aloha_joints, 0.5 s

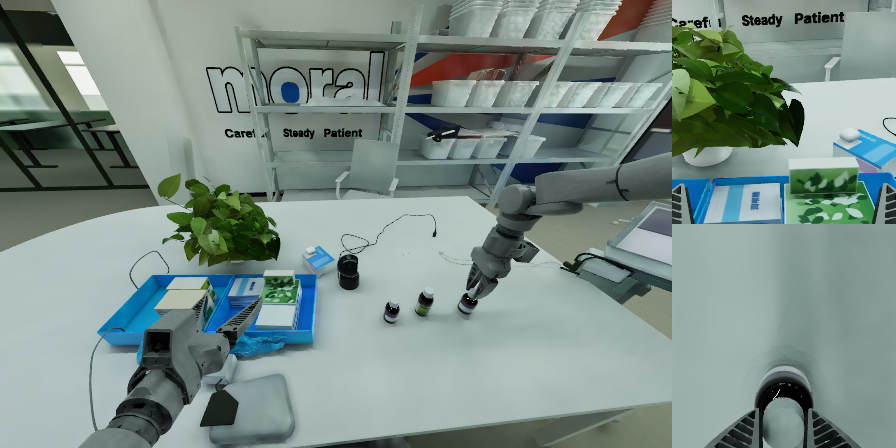R joints 80 -58 -162 -95 -150 14 -53, 479 -431 111, 1 -1 -100, -100 0 -1, 27. L joints 127 -3 -9 -164 -4 16 -6, 354 265 231, 95 1 -33, 0 -100 -3, 119. Base. Camera 49 24 658, 83 -1 -55, 0 -100 1
[2.213, -0.060, -0.156, -2.859, -0.075, 0.275, -0.102, 0.99, 1.394, -1.018, -2.827, -1.652, -2.611, 0.238, -0.917, 0.23, 0.000, 0.000, 0.000]

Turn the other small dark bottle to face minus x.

[2.213, -0.060, -0.156, -2.859, -0.075, 0.275, -0.102, 0.99, 1.264, -0.908, -2.814, -1.368, -2.950, -0.503, -0.839, 0.19, 0.000, 0.000, 0.000]
